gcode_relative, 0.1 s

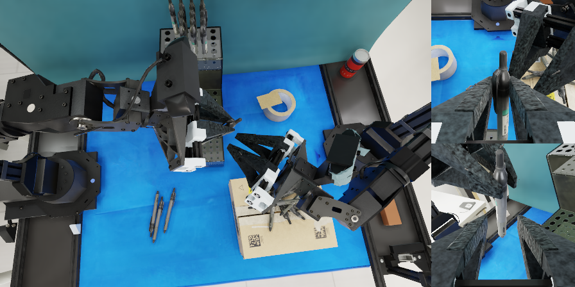R -33 -35 389, 66 75 3, 71 -61 -37, 26. L -8 -17 417, -1 -85 -52, -100 2 -1, 12. Camera -146 18 779, 29 -3 -96, -11 -99 0

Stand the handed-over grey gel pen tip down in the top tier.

T1 G91 G1 X3.9 Y3.8 Z0.1 A0.0 B0.0 C0.0 S27.1
T2 G91 G1 X0.1 Y0.3 Z0.0 A0.0 B0.0 C0.0 S0.0
